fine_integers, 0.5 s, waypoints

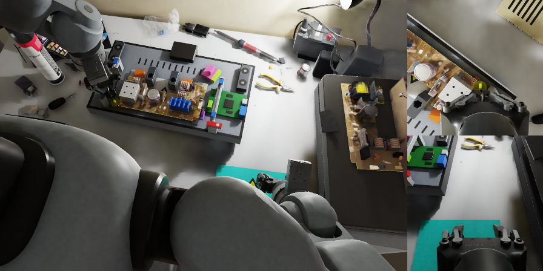R 216 -352 78, 51 2 -86, 3 -100 -1, 59. L 368 128 90, 2 1 -100, -56 83 0, 4. Camera -36 -206 865, 39 7 -92, 17 -99 0
21607,-35212,7794,-30135,-444,-8337,5890,36792,12803,8998,-9115,29860,36,420

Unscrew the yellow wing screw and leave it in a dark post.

21598,-35221,7772,-30127,-456,-8339,5959,36420,12476,9052,-22418,21961,-2,0
